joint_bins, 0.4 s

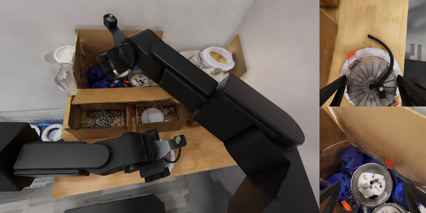R joints -73 33 71 -82 -73 -10 58, 606 -110 151, 51 37 -77, 59 -81 0, 99. L joints 65 4 -91 94 64 14 -62, 318 -220 43, 7 -49 -87, -99 -14 0, 81. Camera 237 -144 503, 47 -19 -86, -14 -98 14

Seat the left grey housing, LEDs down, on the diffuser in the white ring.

132 125 129 135 131 136 119 255 126 128 126 127 126 127 130 104
